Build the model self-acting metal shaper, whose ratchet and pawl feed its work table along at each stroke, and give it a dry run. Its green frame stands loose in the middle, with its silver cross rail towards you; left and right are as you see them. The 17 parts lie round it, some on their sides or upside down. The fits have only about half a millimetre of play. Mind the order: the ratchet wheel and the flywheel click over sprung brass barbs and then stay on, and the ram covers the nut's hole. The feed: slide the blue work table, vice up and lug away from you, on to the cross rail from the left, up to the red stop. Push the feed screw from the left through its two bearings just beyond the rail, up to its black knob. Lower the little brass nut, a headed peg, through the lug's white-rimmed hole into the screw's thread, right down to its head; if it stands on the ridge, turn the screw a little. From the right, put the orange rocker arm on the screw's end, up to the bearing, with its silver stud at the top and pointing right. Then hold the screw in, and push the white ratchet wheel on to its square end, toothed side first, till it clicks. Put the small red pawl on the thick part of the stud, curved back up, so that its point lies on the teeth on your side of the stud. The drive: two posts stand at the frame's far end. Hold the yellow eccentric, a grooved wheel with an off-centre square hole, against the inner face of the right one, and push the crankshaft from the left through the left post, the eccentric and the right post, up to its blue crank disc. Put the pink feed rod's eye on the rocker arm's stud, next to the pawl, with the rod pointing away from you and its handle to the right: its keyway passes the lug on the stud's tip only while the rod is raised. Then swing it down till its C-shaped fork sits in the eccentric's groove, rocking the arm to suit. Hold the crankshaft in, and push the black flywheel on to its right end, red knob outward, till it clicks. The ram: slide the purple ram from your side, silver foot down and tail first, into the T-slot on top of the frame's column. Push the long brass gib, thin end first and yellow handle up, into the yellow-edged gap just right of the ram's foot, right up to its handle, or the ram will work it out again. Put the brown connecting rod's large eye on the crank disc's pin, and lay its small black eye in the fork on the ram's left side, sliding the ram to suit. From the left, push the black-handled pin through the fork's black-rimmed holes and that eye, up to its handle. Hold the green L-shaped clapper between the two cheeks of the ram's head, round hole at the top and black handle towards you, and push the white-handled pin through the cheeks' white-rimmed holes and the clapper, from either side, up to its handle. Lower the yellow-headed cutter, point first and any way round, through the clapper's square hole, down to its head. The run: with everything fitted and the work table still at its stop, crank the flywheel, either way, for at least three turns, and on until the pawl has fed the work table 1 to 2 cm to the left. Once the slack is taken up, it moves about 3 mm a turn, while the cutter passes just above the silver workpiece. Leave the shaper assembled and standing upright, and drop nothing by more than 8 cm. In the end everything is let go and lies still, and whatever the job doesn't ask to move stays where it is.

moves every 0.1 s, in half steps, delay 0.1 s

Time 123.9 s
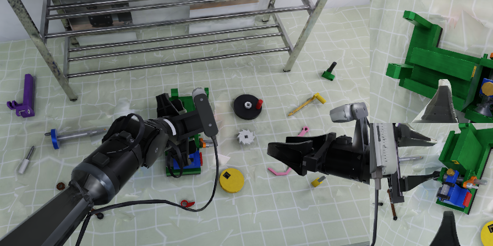C562 R544619296428551547570553548060 L505636317534579551535540415060

R535484480572482461500 L643542519465472447500
R531486482567484462500 L635566514462472453500
R524486489555488469500 L611586515466476465500
R519488494544492475500 L593596516471480474500
R512490500526498487500 L562586518484488484500
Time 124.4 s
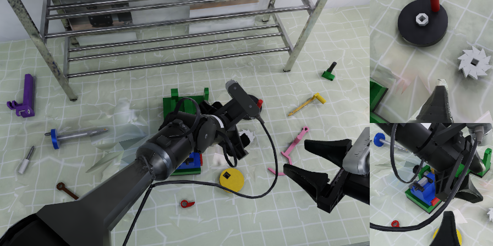C562 R549617290432545558568507573060 L532647320549577541557507418063

R509492505513500494500 L540570517491492491500
R507494507506504499500 L523538513499494494500
R503494506 L513514510
R503494506 L509502507
R501494506 L505500505
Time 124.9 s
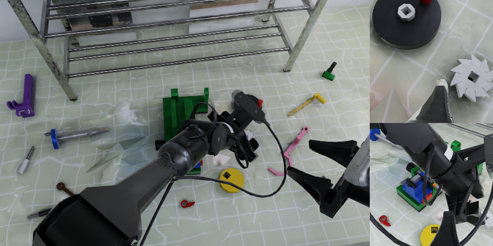C562 R551617290434543561567497574060 L538658322551577538561500421063

R501494504 L505502505
R499496504 L504502503
R500496502 L502504502
hold
hold
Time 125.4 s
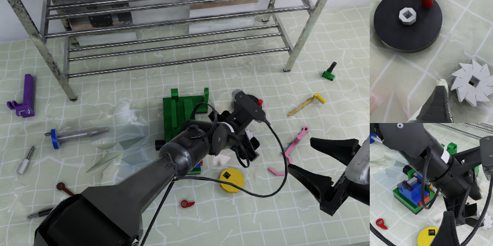C562 R551616291435543563568497573060 L538658322551576539562499421063

hold
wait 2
L502514498491500509500
L504528499484502518500
L503528494484500518500
L499528496485500520500
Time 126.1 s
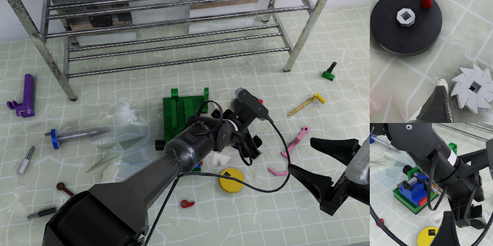C562 R551616291435543563568497573060 L540660323549579536561499421063

L502524502485498522500
L501522504488500517500
L498522502492500511500
L496522499495500505500
L498522502
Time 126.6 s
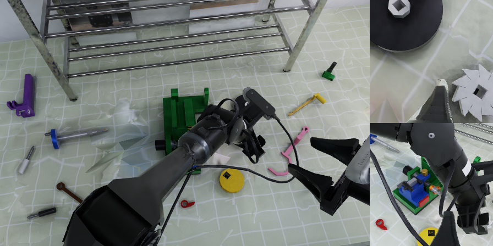C562 R551616291435542563568497573060 L541664324541586531561499421063

L498514502
L498510502
L500510502
L500506502
L498504502
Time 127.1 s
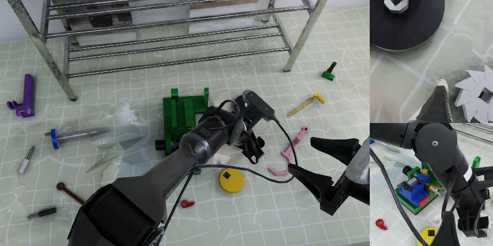C562 R551616291435542563568497573060 L542667324541586530561498421063

hold
hold
hold
hold
hold
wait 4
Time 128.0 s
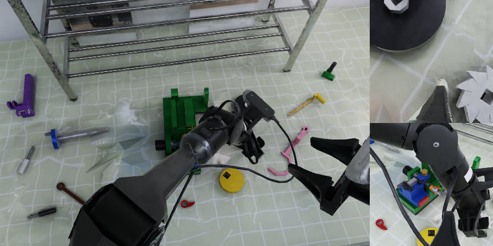C562 R551616291435542563568497573060 L542667325540587530561499421063

L500500500500498500460
L500500500500498500460
L500500500500500500460
L500500498502500500460
L500500498502500500460
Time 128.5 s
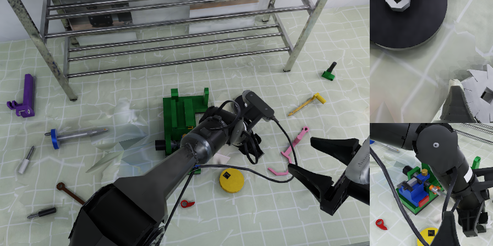C562 R551616291435542563568497573060 L541667325540587530562499421043

L500500498502500500460
hold
hold
hold
hold
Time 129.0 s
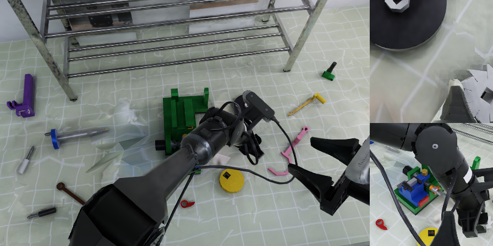C562 R551616291435542563568497573060 L541667324540587531562499421043

hold
hold
L500474500498500500490
L500448500496498497490
L490428481479480487490
L482414465465462475490
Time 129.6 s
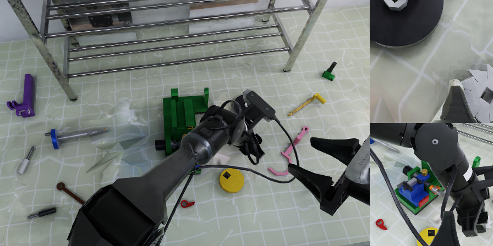C562 R551616291435542563568497573060 L541664323539587529562498422043

L474428452452448467490
L471450444444442464490
L469472444440440466490
L471478442438440468490
L475480442437442470490
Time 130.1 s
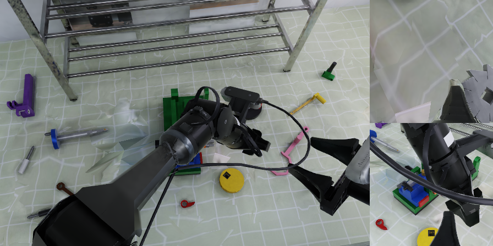C562 R551616291435542563568497573060 L537652313548586517581464454043

L477478443437442470490
L479480445437442472490
L481480447437440472490
R515520510497504490500 L482482449437440474490
R532542518495510479500 L482482451437442474490
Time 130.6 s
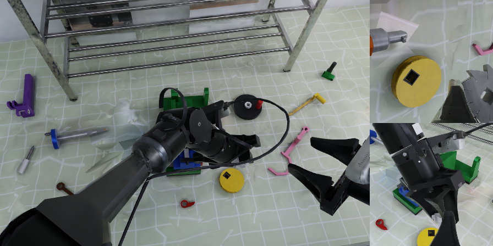C562 R551616291435543563568497573060 L532649300558581505580441510043

R566570537496522457500 L484484454435442473490
R598592555496532441500 L484484456435442475490
R618588572505534428491 L485484460435442475490
R625572579516532421491 L485484462434444477490
R600538584532518426492 L487486464434444477490
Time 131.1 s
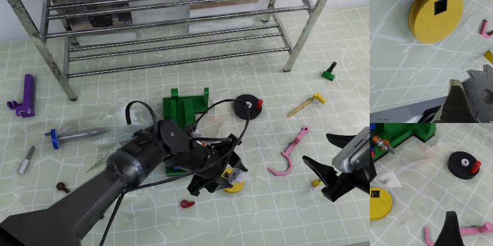C562 R567628300463559572574471561054 L529647290569573499556448565043

R573508588546504429500 L486488466432444477490
R514486578552480442494 L486490470432444477490
R482478562548472454495 L485492474432444479490
R465484540536468470500 L492490485454462484490
R425492516531450482494 L492492487454462484490
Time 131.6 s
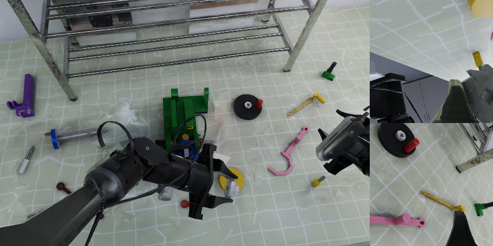C562 R576630316485546587550427547044 L525647283577564499518480596043

R385500499526432487495 L488496484448458483490
R359516467517416492500 L484502482436448482490
R350530440508410497500 L484504484432444481490
R359548409492412501500 L481506487432444481490
R371558388482414502500 L481508489432444481490
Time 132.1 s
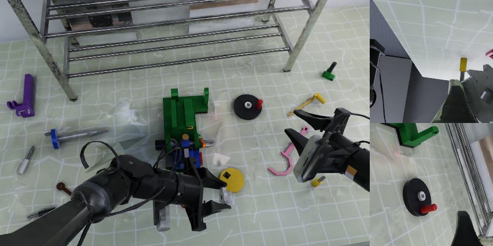C562 R554630314447535577517416551040 L522648279581558502485517597043

R392566367471416502500 L481510493436446482490
R410570353466420502500 L481512493438448482490
R429570352460426499500 L484506498452458484490
R440568355458432497500 L488502500462466485490
R447558396468454498500 L494494503477480489490
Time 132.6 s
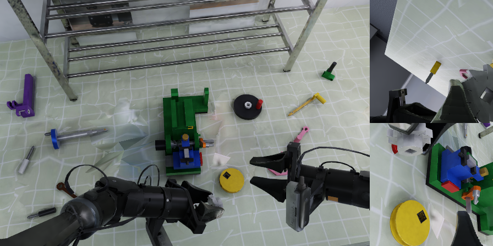C562 R534641289416545531485426565040 L518653276583555509457554572043

R448548435478472497500 L499490506487488490490
R466530467486488498500 L501488506495494491490
R484516486492496499500 L501488504497496494490
R495508495 L501490504497498494490
R498506498 L501490504497498494490
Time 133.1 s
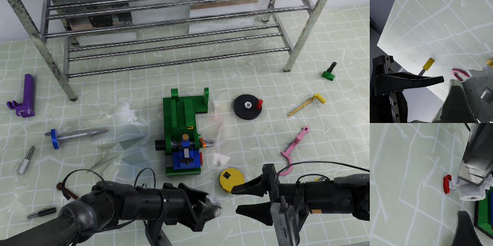C562 R527648279413548511472434569040 L517653276584554511453559566043

R498506498 L502492502497498494490
R498506498 L502494502
R501506496
R500504498
hold
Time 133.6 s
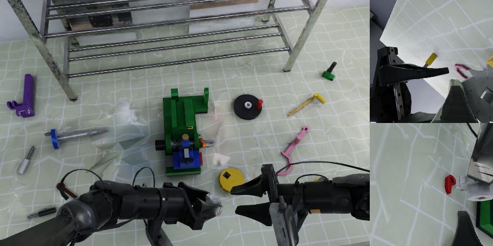C562 R526648279413549511472434570040 L517651277585551511455561565043

hold
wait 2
R486508500
R474514501
R469518502
R477512507
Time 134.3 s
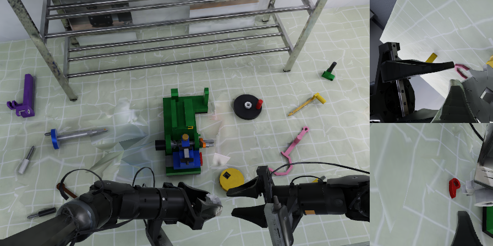C562 R524650278413549509472437572040 L517651277585551511455561565043

R481508508
R481506508
R481504508
R483504510
R487502508
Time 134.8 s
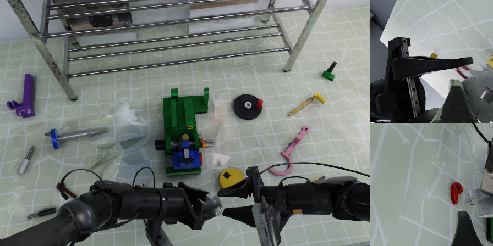C562 R520653279413549510472437572040 L517651276585552511455561565043

R487502506
R487502506
R491500507
R495498505
R497498504
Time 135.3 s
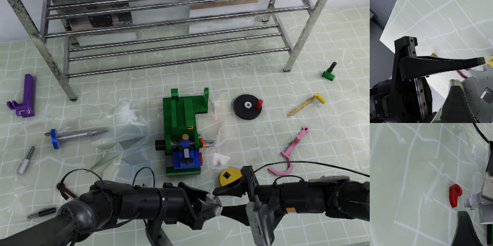C562 R518654279414549510472437572040 L517651277585552511455561565043

R497498504
R497498504
R497498504
hold
hold
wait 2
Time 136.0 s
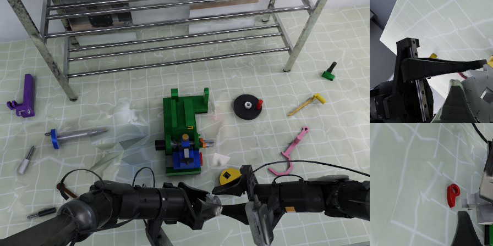C562 R518653280413549510472435571040 L517651277585551511455561565043

R500500500502500502461
R500500500502500502461
R500498498500500502477
R500498498500500502478
R500498498500500502478
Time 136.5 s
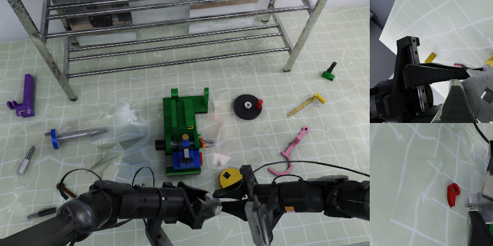C562 R517654280413549511472435571023 L517651277585551511454561565043

hold
hold
hold
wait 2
L500500500500500500514
L500500500500500500511
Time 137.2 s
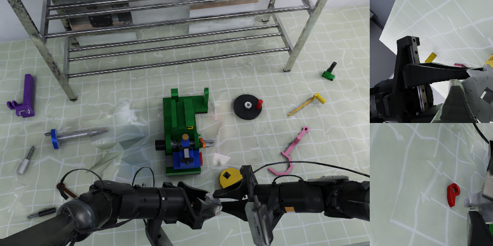C562 R517654280413549511472435570023 L517651277585551511454561565043

L500500500500500500509
hold
R502504502
R502502502
hold
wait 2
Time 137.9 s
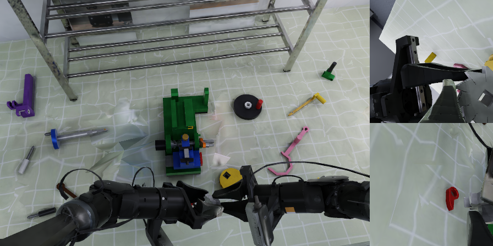C562 R517653280413547510473434570023 L517651277585551511454562564053

hold
hold
hold
L488492500
L476482501500498498500
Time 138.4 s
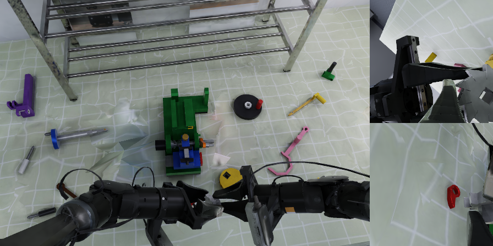C562 R517654280413548510472435571023 L517651277585551511454561565053

L470480498
L473482492
L477490487
L479492487498502502500
L481494487
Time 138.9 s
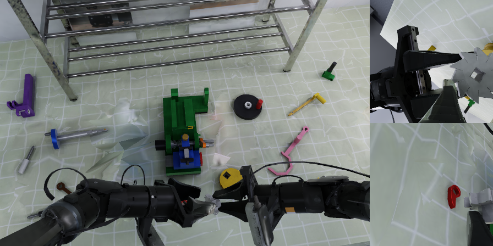C562 R517654280413548510472435571023 L513648277586550513455561565053

L481494489
L481494487496502503500
L487496490
L493498491
L497498494
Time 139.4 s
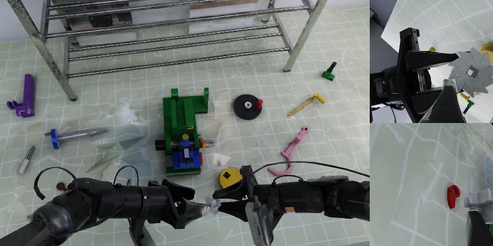C562 R517654280413548510472435571023 L510647276585551511455561565053

L497496496
L497496496
L498498498
hold
hold
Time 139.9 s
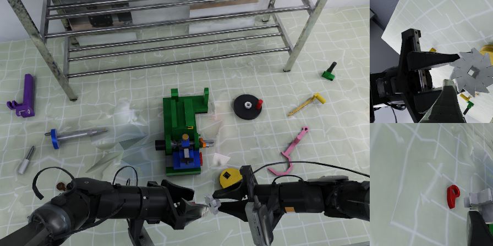C562 R517654280413548510472435571023 L510647276585552511454561564053

hold
R505504523499508496490 L476488497504502501500
R508510547497514494490 L452474494506504501500
R519516589496526487490 L443484487525522511500
R531524619492534483490 L446502479541540524500
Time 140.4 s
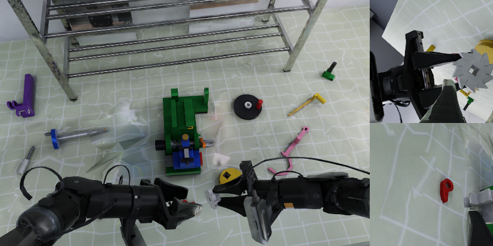C562 R518653284414550514474435571023 L505644276585552511455559567053

R543532633490540483490 L460520483556554532500
R553534634490542483490 L469526492564560533500
R552532626490540485490 L474528501567562531496
R549530619492540485490 L475530507567562531500
R514532576493528489490 L474530513567564531495
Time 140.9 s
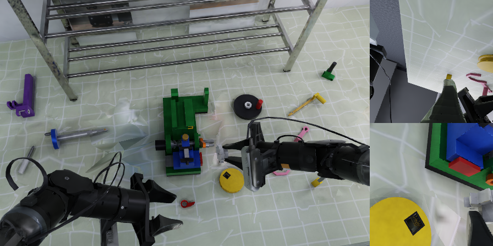C562 R526657311427559534488440579023 L497648271576564502478524595051

R485534538495516493490 L476528515567566531500
R480526512494508497490 L477526519565566531500
R486518502 L477526523563568528500
R496512501 L478524527561570528500
R498510500 L478522529561572528500
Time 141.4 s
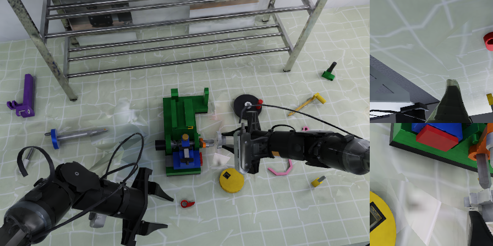C562 R525660319432562540494442581023 L491653273563578499523483596048

R498510500 L478522531559572528494
R498510500 L477520535559574528494
R500508500 L479516540557574528495
R500506500 L480512544557576528500
L480510546555576529500
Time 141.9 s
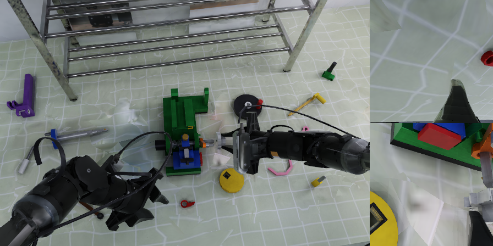C562 R525661319433563539494443582023 L486657277548587501569461561041

L482508548555578529500
L483504550553578529500
L487500553553578529500
L489496555550580531500
L492494558550580531500
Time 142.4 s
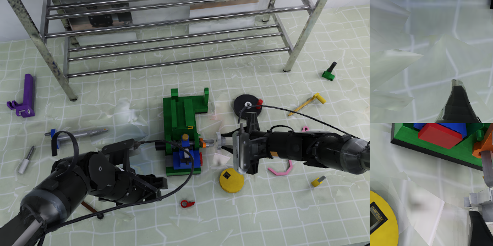C562 R525662319433563539494443582023 L482658284534594509594465504041

L494490558548580533500
L496488560548580533500
L500484561546580532500
L502482561546580534500
L506480561546580534500
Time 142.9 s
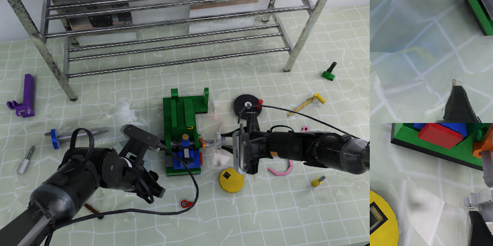C562 R525662319433563539494443582023 L479656293522595520584492447041

L510478562546580536500
L514474564544582536500
L516472565543580538500
L520476563541576538500
L522480561540572535500
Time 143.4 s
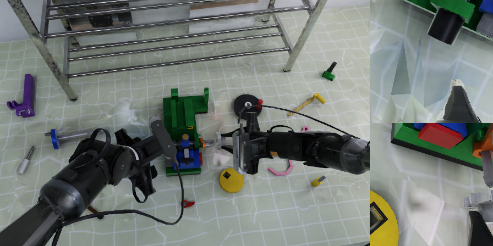C562 R525662319433563539494443582023 L480652303515593535542526413041

L525498558531554526500
L526516552524540517500
L523514537515522508500
L519504527510512503500
L516494518508508499500
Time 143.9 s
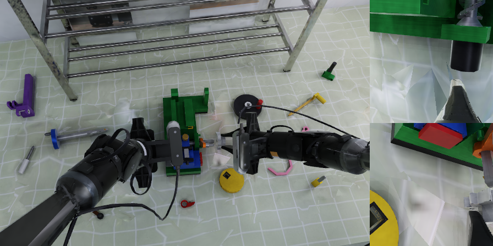C562 R525662319433563539494443582023 L482654310512590543510542410041

L516492516508506499500
L514494516508506499500
L514494514506504499500
L513494512506504499500
L507496507
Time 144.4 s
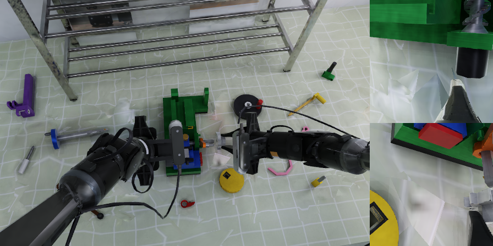C562 R525662319433563539494443582023 L483654311513589544509544410041

L503498504
hold
hold
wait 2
L501512506498500500500
L501522510
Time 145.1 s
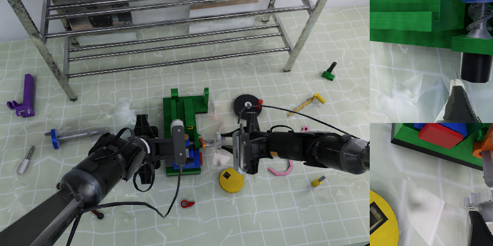C562 R525662319433563539494443582023 L484653312514588546508545411041

L501520510496498499500
L501518510
L501514510496498497500
L501514508
L499510506
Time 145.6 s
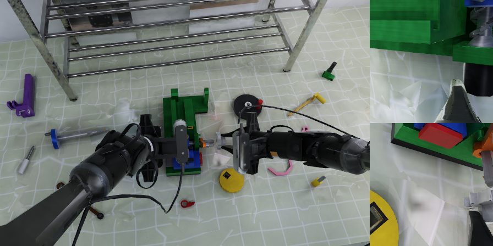C562 R525662319433563539494443582023 L485657314513589544506543410041

L499510506
L499510508499496496500
L499510508499496496500
L497510508499496496500
L497506506
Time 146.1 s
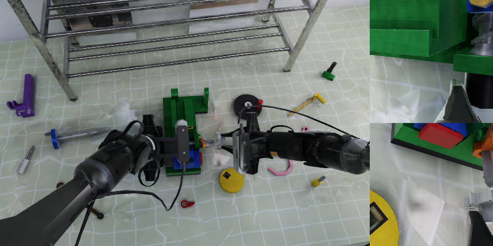C562 R525662319433563539494443582023 L486660315514589543505543410041

L496504503
L496502501498494498500
L496500501500494498500
L496500501498494498500
L494500501
